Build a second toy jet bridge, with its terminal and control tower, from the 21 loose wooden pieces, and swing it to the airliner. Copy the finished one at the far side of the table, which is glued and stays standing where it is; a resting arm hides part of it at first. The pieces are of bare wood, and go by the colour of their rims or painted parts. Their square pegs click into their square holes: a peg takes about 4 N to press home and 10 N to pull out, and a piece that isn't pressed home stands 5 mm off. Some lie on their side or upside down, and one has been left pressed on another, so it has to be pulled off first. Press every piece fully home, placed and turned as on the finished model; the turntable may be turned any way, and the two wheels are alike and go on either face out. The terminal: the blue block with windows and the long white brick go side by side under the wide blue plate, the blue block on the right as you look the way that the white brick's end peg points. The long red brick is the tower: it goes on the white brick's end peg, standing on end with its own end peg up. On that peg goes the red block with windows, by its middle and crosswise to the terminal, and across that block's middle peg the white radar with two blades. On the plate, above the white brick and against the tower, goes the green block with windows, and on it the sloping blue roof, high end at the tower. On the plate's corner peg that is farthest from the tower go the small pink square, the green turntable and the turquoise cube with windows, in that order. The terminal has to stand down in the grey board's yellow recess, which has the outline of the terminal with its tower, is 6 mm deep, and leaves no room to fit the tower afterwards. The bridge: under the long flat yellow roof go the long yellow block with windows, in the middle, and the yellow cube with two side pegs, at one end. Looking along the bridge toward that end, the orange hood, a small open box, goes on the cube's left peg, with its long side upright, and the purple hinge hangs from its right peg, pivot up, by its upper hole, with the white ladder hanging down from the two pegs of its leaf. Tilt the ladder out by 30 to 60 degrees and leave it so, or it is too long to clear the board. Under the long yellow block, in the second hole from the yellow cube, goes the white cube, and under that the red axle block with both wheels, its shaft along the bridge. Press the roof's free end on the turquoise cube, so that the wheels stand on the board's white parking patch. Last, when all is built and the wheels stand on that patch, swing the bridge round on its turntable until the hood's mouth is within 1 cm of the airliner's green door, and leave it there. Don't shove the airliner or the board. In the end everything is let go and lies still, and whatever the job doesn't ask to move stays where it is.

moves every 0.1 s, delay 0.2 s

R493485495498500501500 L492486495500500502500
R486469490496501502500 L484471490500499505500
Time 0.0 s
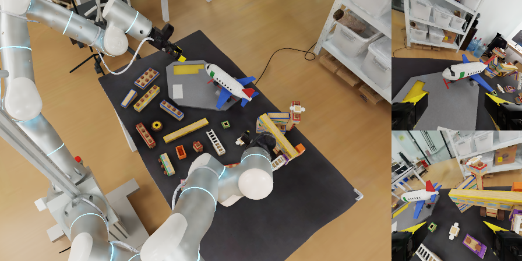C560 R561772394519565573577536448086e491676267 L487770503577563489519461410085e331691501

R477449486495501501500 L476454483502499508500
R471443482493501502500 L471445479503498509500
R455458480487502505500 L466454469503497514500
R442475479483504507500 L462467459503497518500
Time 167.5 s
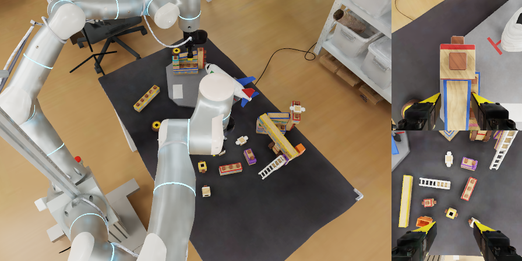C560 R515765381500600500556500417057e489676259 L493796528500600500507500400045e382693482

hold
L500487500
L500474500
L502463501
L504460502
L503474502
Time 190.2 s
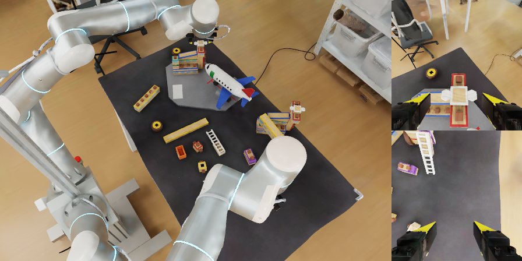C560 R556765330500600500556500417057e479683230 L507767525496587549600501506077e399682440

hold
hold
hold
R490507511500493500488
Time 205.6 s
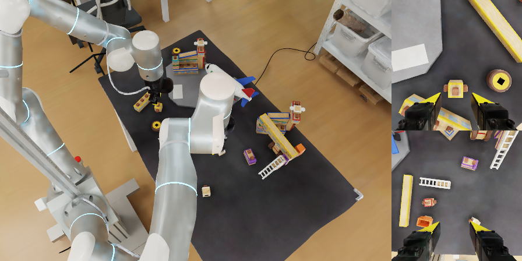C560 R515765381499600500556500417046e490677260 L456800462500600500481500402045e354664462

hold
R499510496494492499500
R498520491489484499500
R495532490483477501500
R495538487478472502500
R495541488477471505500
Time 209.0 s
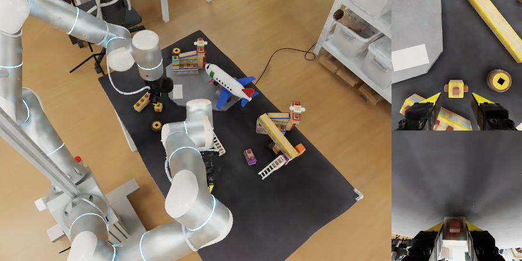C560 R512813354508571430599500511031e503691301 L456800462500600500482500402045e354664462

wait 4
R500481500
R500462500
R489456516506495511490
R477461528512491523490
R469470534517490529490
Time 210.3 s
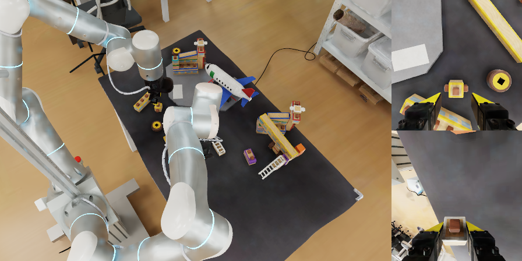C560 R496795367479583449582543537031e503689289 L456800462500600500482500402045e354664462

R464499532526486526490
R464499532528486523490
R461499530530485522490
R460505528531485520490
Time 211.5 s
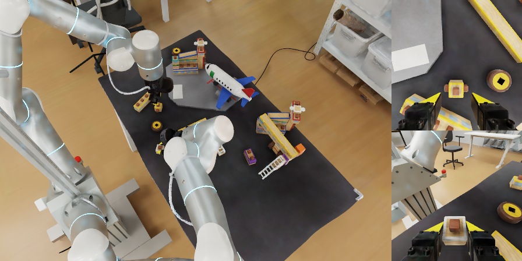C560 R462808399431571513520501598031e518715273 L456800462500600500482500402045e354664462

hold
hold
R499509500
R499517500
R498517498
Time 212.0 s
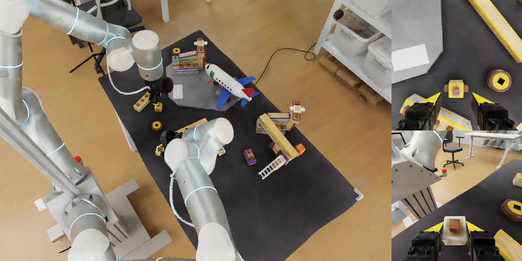C560 R462809400431571514519500598031e519717274 L456800462500600500482500402045e354664462

R498512498
R499505499
R500503499
R500501500
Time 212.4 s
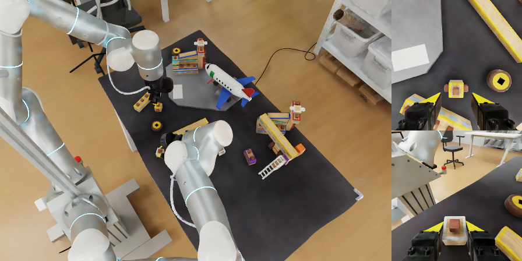C560 R461813399431571513519501598031e519719275 L456800462500600500482500402045e354664462

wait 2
R500501500500500500516
R500501500500500500516
R500501500500500500514
hold
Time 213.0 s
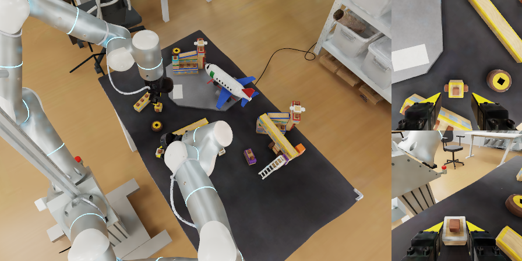C560 R461813399430571513519501598044e519719275 L456800462500600500482500402045e354664462

hold
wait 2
R508492498
R516484497
R522477499
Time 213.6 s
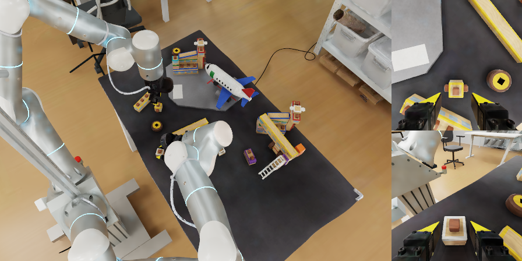C560 R461813399430571513519501598046e519719274 L456800462500600500482500402045e354664462

R524475500
R515483500
R507491502
R500497500
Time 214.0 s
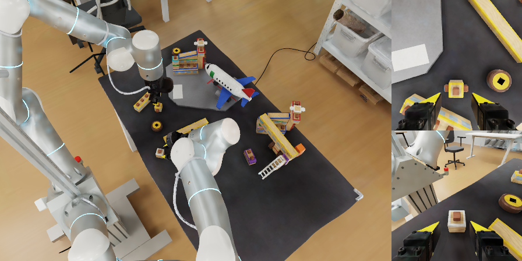C560 R469806398431571513519501598046e518717271 L456800462500600500482500402045e354664462

hold
hold
hold
hold
hold
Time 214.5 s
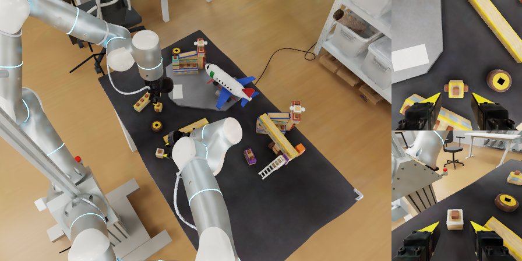C560 R469806398431571513519501598046e518716270 L456800462500600500482500402045e354664462

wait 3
L502483508500499500520
L504466517500498500520
L512444529500496498511
L514432534501495498500
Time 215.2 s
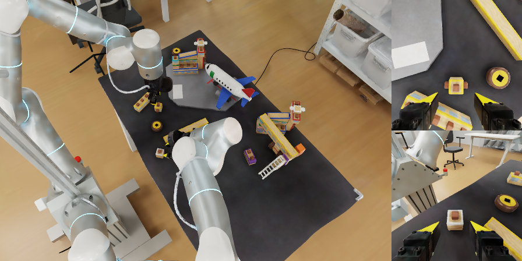C560 R469805398430571513519501598046e518716270 L455795464498600499482499402063e351663462

L517439546501494497500
L520452553501493496500
L518476566501490498500
L517492575501489499500
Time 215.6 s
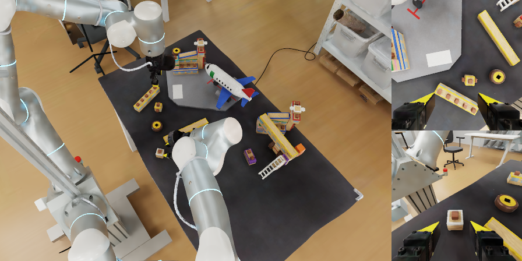C560 R469805398430571513519501598046e518716270 L459774479499600499489499401064e346662463

L515502579501489500500
L515505580500489501500
L516505579500489501500
L516505580501489501500
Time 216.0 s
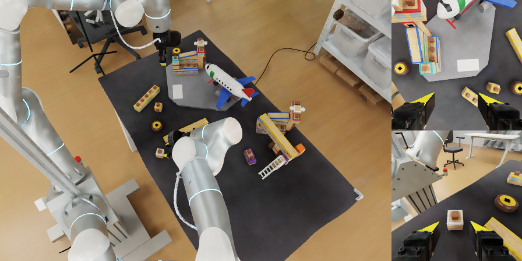C560 R469805398430571513519501598046e518716270 L466771506501600499502499400064e353666468

L516505580501489501500
L516505580501489500500
L513531565501491500500
L509556549501493501500
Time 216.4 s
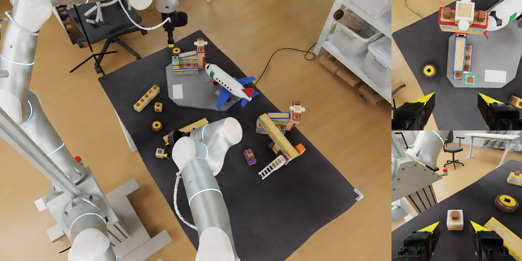C560 R469805398430571513519501598046e518716270 L472770535501600499516499401064e365676475

L504576535499495503500
L503579531499496502500
L502566523499497502500
L499553514499498502500
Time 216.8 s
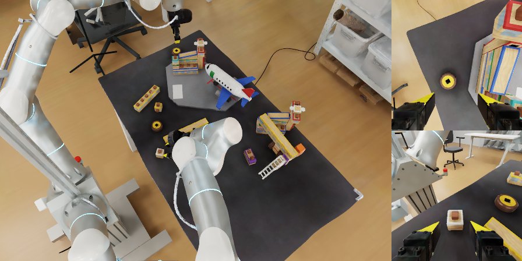C560 R469805398430571513519501598046e518716270 L476788550501600501523500403064e374686482

L501529506
L500513501
L501503500
hold
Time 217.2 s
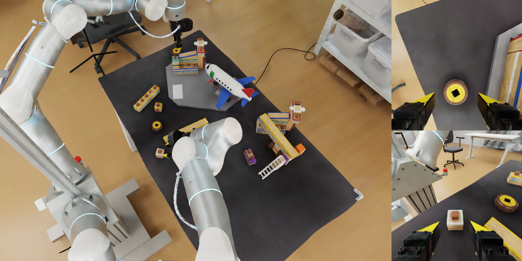C560 R469805398430571513519501598046e518716270 L476804555500600500526500403064e380696487

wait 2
L498516500
L496530500
L493537498
L493535497
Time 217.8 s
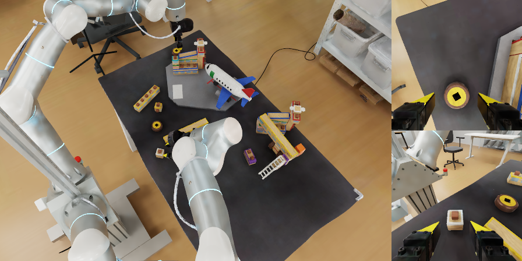C560 R469805398430571513519501598046e518716270 L477808556501600501526501403064e380697488

L497521498
L498512498
L500505499500500500460
L500502499500500500460
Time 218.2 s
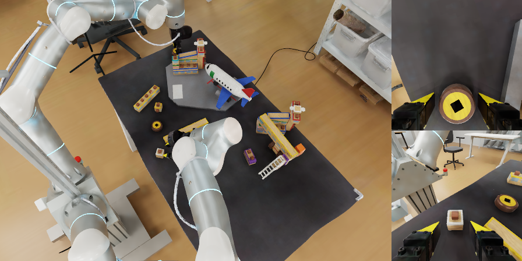C560 R469805398430571513519501598046e518716270 L475817555500600500526500403064e381700489

L499501499499500500460
L499501499499500500460
L499501499500499501460
L498501499
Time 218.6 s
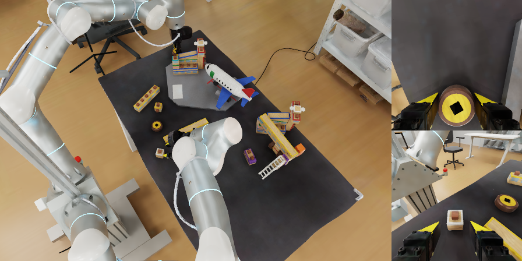C560 R469805398430571513519501598046e518716270 L476817555501600500526500403051e381701489

L499501499
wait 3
L499484500
L499467500
L499461496501502498490
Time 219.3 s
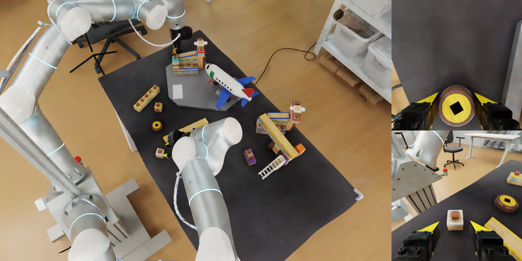C560 R469805398430571513519501598046e518716270 L474817554498600499526499403051e380699489

L497463492501504497490
L491471485500504498490
L489473483500504499490
L488477480501505499490
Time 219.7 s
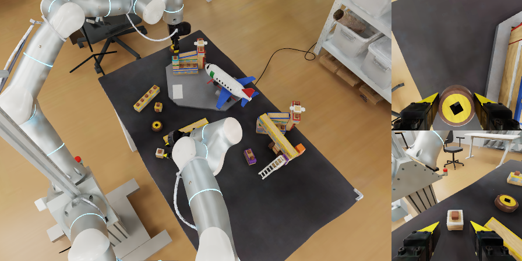C560 R469805398430571513519501598046e518716270 L472806551499600499522499402051e376692487

L486482476501506499490
L483486473500507499490
L483487472499507499490
L475489462499509499490
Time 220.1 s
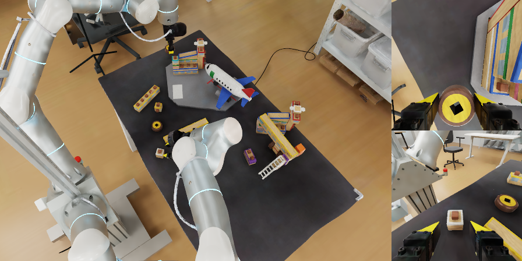C560 R469805398430571513519501598046e518716270 L466800542499600500513500401051e368684484

L467492451500513498490
L463497442499514499490
L462499441498513499490
L465509445499513499490
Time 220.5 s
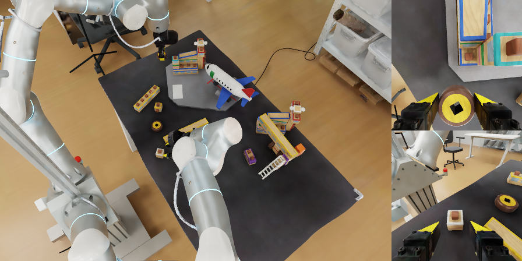C560 R469805398430571513519501598046e518716270 L454800526499600501497501400051e355676481

L466519448499512499490
L478528466499507499490
L490531485
L497520498
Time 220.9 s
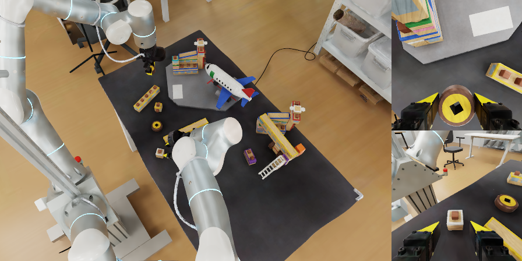C560 R469805398430571513519501598046e518716270 L443806508500600501481501402051e346672479

L498510499
L502501500
L503499501
L502498501
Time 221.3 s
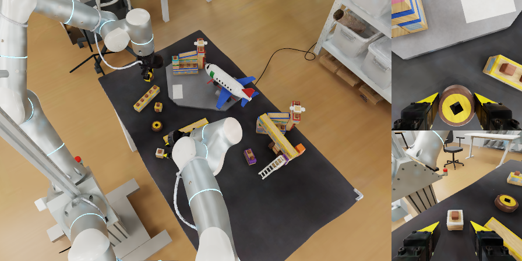C560 R469805398430571513519501598046e518716270 L441812508499600500481500402051e347673481

L502498501
L502498501
L501499501
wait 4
L501508499500501500490
L502517498
L500517497
L497513497
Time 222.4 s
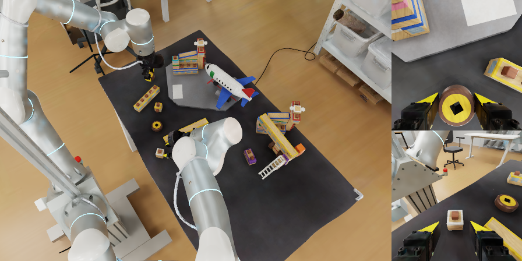C560 R469805398430571513519501598046e518716270 L443813508501600501481501402051e347674481

L499506498
L499503498
L500502498
L500502498
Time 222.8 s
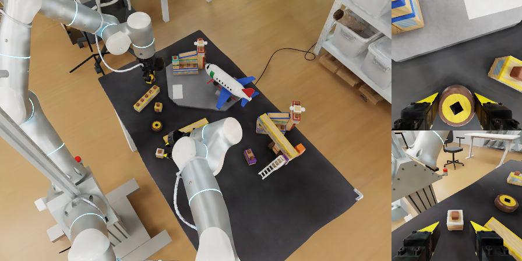C560 R469805398430571513519501598046e518716270 L443816508500600500481500402051e349675482

L499501498
L499501499
hold
hold
hold
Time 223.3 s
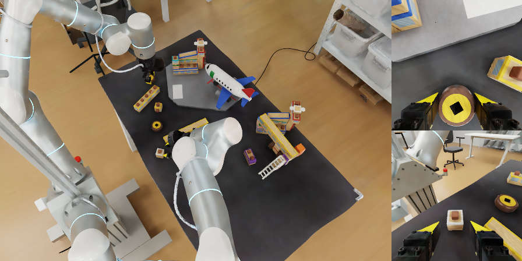C560 R469805398430571513519501598046e518716270 L443817507500600500481500402051e350675482

L500500500500501501516
L500500500500500501516
L501500500500500500513
hold
hold
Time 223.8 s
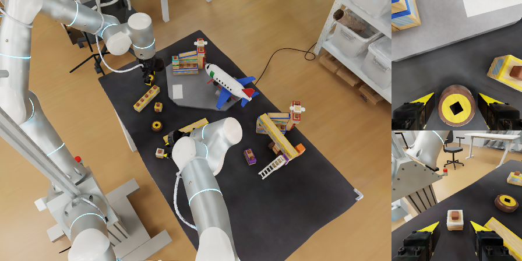C560 R469805398430571513519501598046e518716270 L442817507500600500480500402065e350675482

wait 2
L500488500
L500477500
L503468502
L504466503
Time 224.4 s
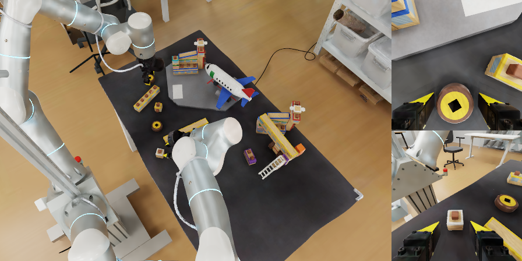C560 R469805398430571513519501598046e518716270 L442815507498600499480499402065e349674481

L503478503
L503489503
L500498501
hold
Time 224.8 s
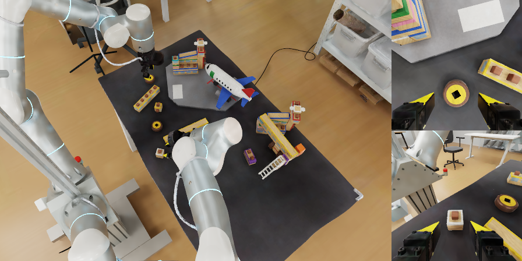C560 R469805398430571513519501598046e518716270 L443806507500600500480500402065e344671479

hold
R514492491499500495500 L509497486500496500480
R528484482498500490500 L518494471500493500480
R545472474498500485500 L529491453500492500488
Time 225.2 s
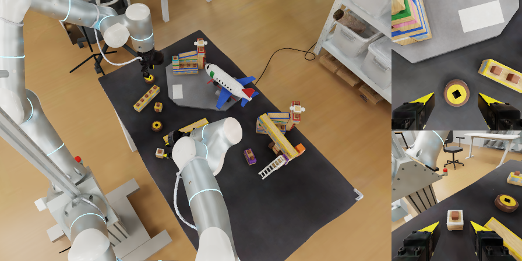C560 R470805396431572512519501598046e517714268 L443805507500600500484500401057e345671478

R552466468498500483500 L535489442500490500500
R556462467498501481500 L538492437500490500500
R556462467498501481500 L538496436500490500500
R555462467498500481500 L537500437500491500500
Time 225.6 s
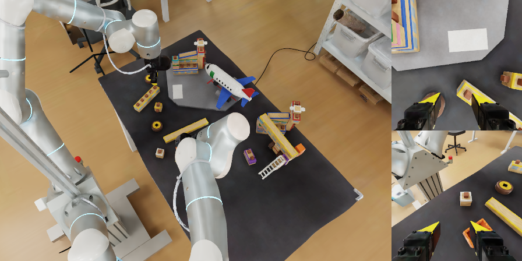C560 R486796386446584509518502598046e511705259 L453802491500600500501500400046e350669474

R556463466497500481500 L538501437501491500500
R556462467498501482500 L538501438501490500500
R556463467498501482500 L538501437501490500500
R556463465497501482500 L538501437500490500500
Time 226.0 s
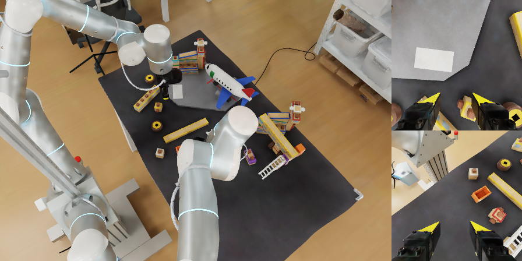C560 R508783372469595504518501598046e501695248 L466801468500600499520499402046e362669466

R555463465497501482500 L538501437500490500500
R544470473498501485500 L537502438501490500500
R533478479499501489500 L537502438501490501500
R516490488499500495500 L527508453501494501500
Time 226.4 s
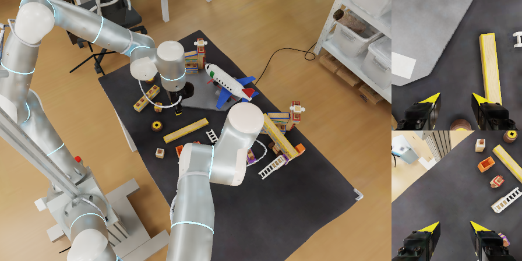C560 R531768358496600500519500598046e493690239 L482801443500600499541499409046e377670455

R505497495 L518514470501498500500
L507513487
L502507495
L501502499
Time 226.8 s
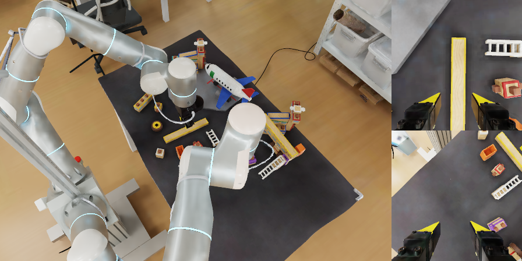C560 R535765355500600500519500598046e490689237 L489804430500600500547500412046e385672447

hold
hold
L502514501
L504527502
L499534502
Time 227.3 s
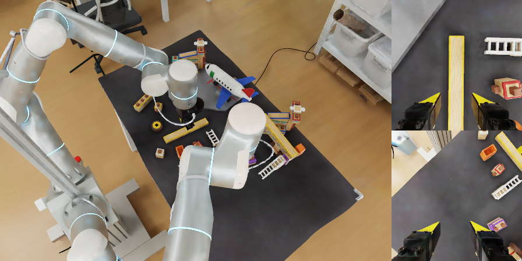C560 R535765355500600500519500598046e490689237 L491805430501600500547499412046e387674447

L497532501
L497521500
L497512499
L498504499500501500460
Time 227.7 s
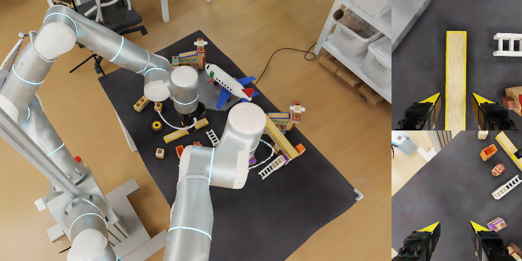C560 R535765355500600500519500598046e491689237 L491815431500600500547500412046e391678447

L499502499500501500460
L498501499500500500468
L499501500500500500469
L499501500500500500469
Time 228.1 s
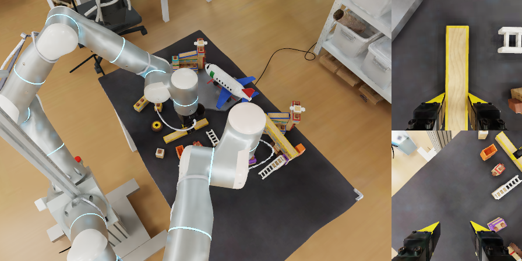C560 R535765355500600500519500598046e491689237 L491817431500600500547500412031e392678448

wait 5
L499484500
L499468500
L491460510500497499490
L483461521500493497490
L465474534500489498490
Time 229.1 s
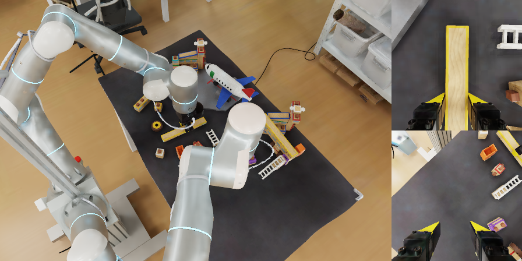C560 R535765355500600500519500598046e491689237 L488809431499600499548500412031e387675449

L455483541501487499490
L450489544500486500490
L450489543500486499490
L450489544500486499490
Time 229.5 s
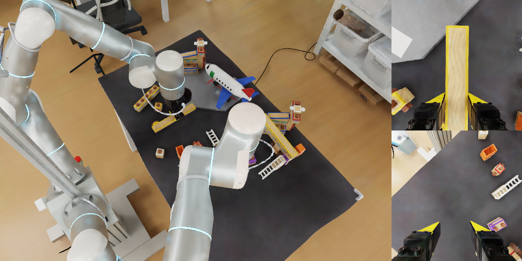C560 R535765355500600500519500598046e491689237 L472804445499600500561500421031e372667453

L450488543500486499490
L451488543500485499490
L452488543500485499490
L469501529499491498490
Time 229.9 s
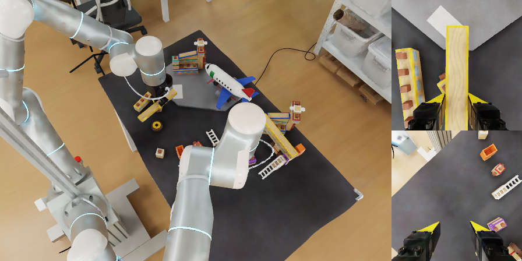C560 R535765355500600500519500598046e491689237 L455801459499600501574501432031e358663458

L486513515499496498490
L494513504
L497507501
hold
